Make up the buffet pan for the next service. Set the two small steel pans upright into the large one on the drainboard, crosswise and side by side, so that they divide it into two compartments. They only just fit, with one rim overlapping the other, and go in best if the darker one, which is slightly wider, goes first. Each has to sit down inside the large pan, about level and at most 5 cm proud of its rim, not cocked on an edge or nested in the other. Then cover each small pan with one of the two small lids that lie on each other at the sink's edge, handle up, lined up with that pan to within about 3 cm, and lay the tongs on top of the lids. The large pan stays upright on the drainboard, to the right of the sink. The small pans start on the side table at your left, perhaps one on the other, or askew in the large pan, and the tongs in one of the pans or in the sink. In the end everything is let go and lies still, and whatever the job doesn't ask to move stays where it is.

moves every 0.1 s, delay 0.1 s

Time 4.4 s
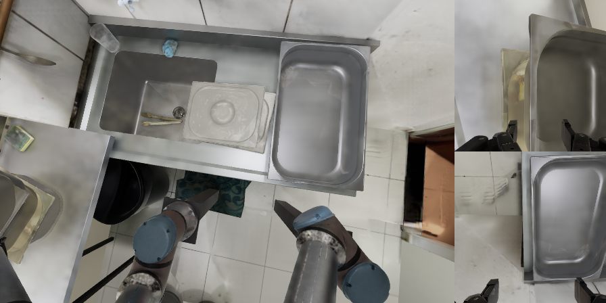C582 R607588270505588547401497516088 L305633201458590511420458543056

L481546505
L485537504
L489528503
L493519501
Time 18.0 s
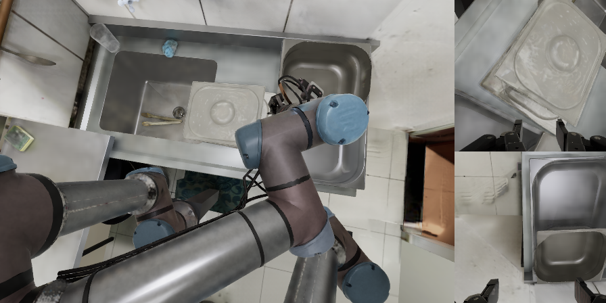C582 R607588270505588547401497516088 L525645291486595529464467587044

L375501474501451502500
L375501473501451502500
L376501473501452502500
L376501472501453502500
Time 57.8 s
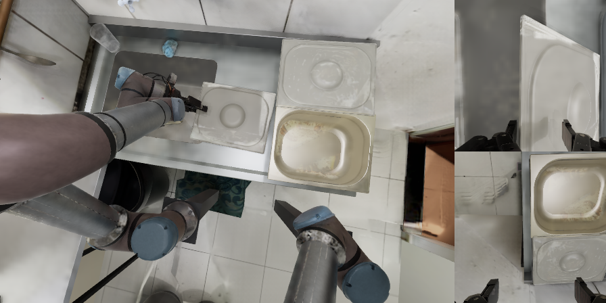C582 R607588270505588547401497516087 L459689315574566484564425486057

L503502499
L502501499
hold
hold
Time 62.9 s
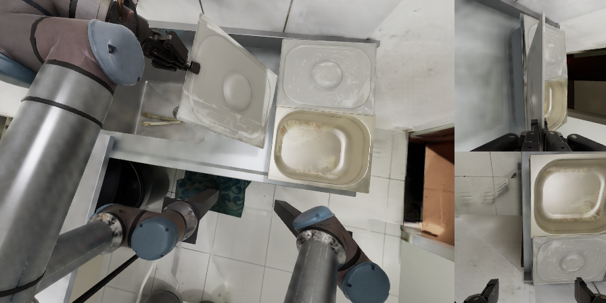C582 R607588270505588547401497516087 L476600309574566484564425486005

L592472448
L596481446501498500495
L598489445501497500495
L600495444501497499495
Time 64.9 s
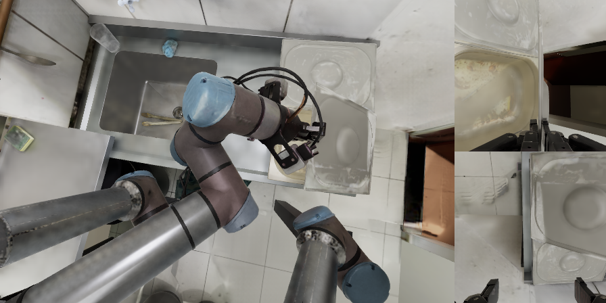C582 R607588270505588547401497516087 L545615269576565492564424487008

L465578508500499501490
L472573507500499501489
L477568506500499501487
L483558505500500501485
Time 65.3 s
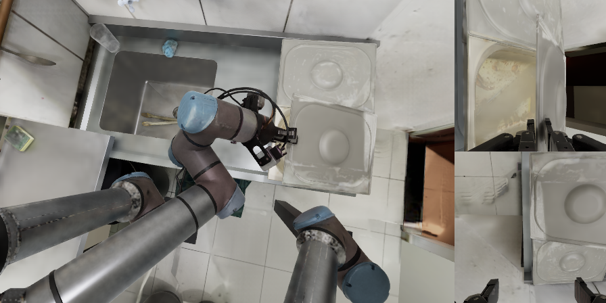C582 R607588270505588547401497516087 L536634271575565492564424487015

L487551504500500501484
L490539503500500501483
L493530502500500501482
L495520501500500501481
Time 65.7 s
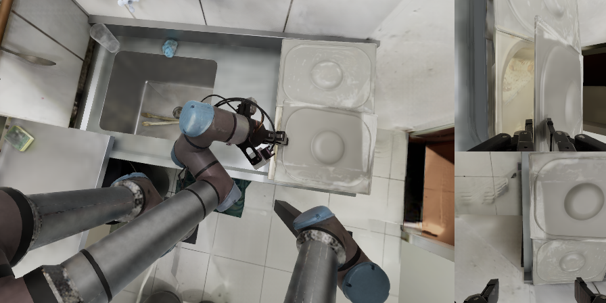C582 R607588270505588547401497516087 L532646272575565493564424487019

L496514501
L497509501
L498506501
L498505501
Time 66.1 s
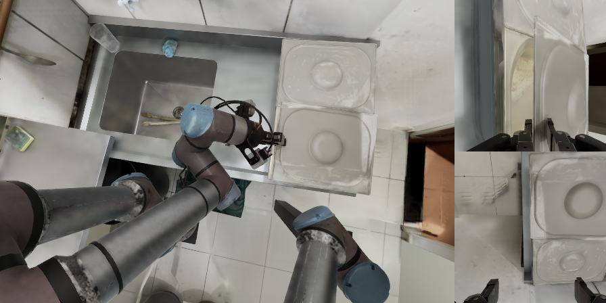C582 R607588270505588547401497516087 L532649273575565492564424487019

L499504500
L499503500
L499503500
hold
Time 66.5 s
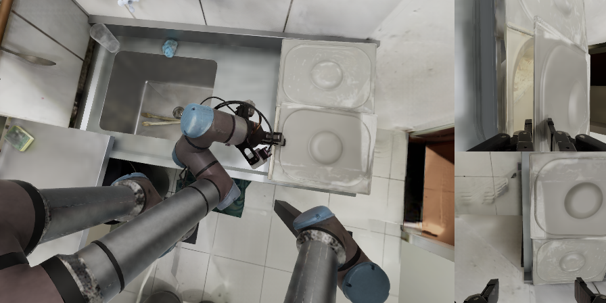C582 R607588270505588547401497516087 L531650273575566492564425487020

hold
hold
hold
hold
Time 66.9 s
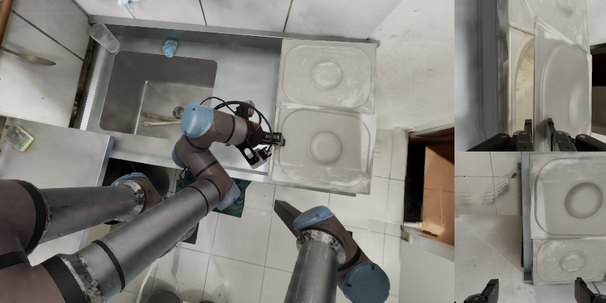C582 R607588270505588547401497516087 L531650273575566493565425487020

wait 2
L501498500
L501498500500500500514
L501497500500500500508
L495497500500500500517
L489497501500500500517
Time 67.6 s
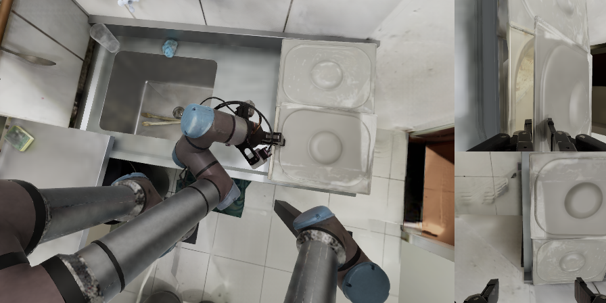C582 R607588270505588547401497516087 L531650273575566492565425487022

L480497502500500500512
L473498503500500500507
L456494506
L441490508
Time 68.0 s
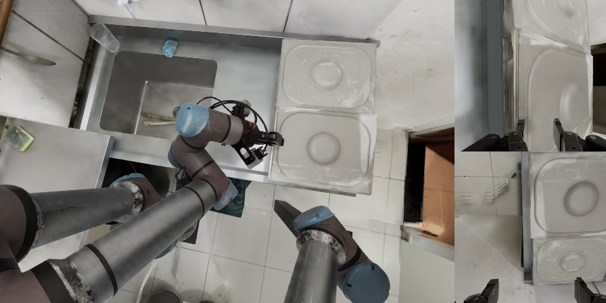C582 R607588270505588547401497516087 L528650273574566492565425487037

L422493518502508506507
L409498528503516512507
L399506539505526518515
L394510547506533523515
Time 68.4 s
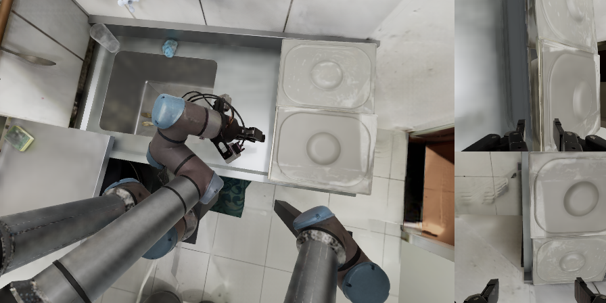C582 R607588270505588547401497516087 L511649277570570489568429483039

L390514551506537526517
L386516554507541528516
L383520555507542529516
L384521554506542529515
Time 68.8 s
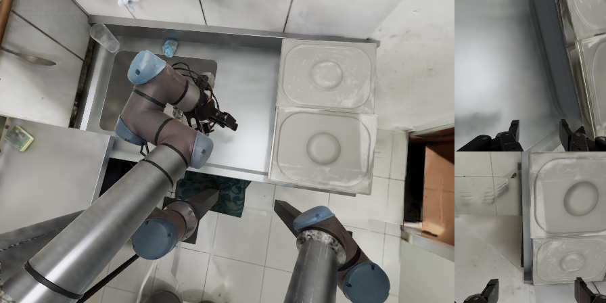C582 R607588270505588547401497516087 L486653289549584478573446459055

L387526552506540528517
L391530550506538527515
L395537547505535525513
L398543545505533524512
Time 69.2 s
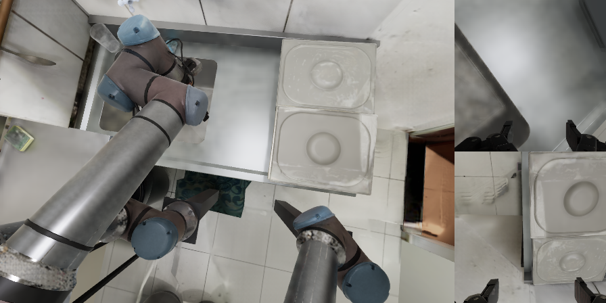C582 R607588270505588547401497516087 L460659302519594471566466433070

L402550542505530522505
L405556539505528521500
L409563535504525518500
L412569531504523517500
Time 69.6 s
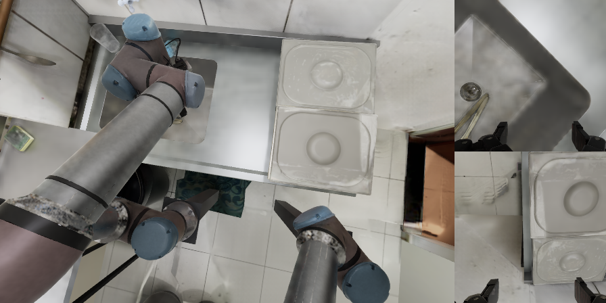C582 R607588270505588547401497516087 L436670312494596474551480416078

L414575526503521515500
L416579523503519514500
L418582521503518513500
L419583520503517513500
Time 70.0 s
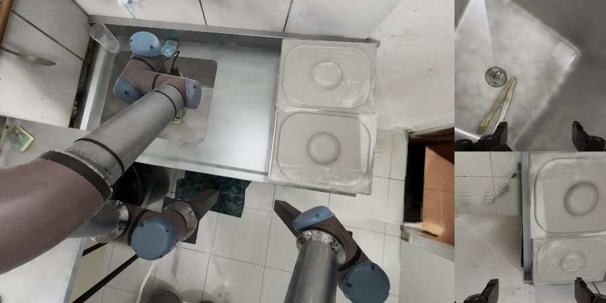C582 R607588270505588547401497516087 L416687319477595479537489408078

L422581519503516512500
L425578518503516512500
L438564514502513510500
L451551510502510508500
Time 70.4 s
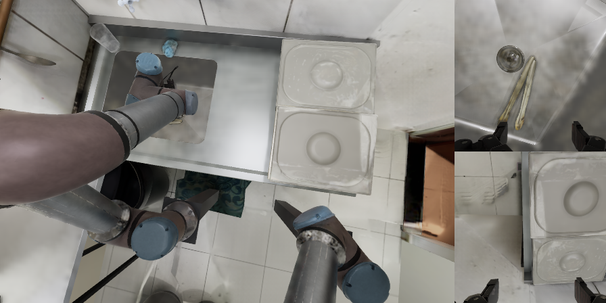C582 R607588270505588547401497516087 L397707324465593486524495403078

L467534506501506505500
L480521503501504503500
L489512501
L494506500
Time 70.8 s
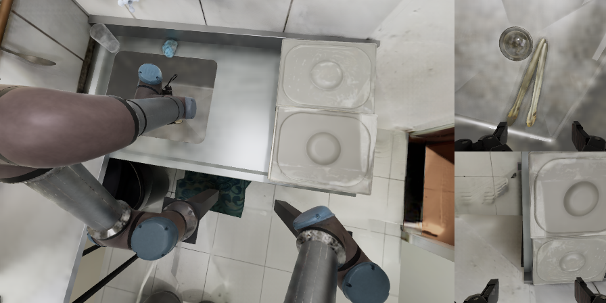C582 R607588270505588547401497516087 L388716327459591490518497402078

L497503499
L498502499
L498501499
L499501499
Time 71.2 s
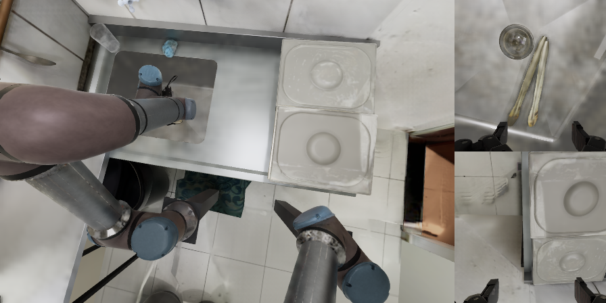C582 R607588270505588547401497516087 L387717327459591491517497401078

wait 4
L500506500
L499513500
L497532500
L495549501
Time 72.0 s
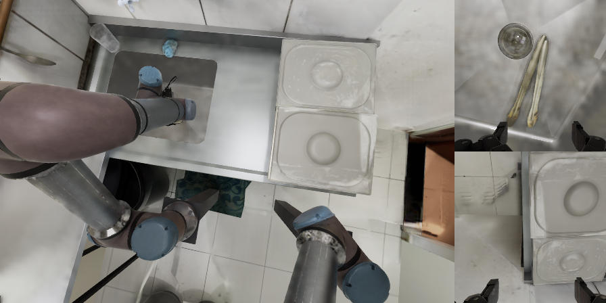C582 R607588270505588547401497516087 L387719326459590490517497401078

L493567502500501500500
L492579502
L492579501
L492575501
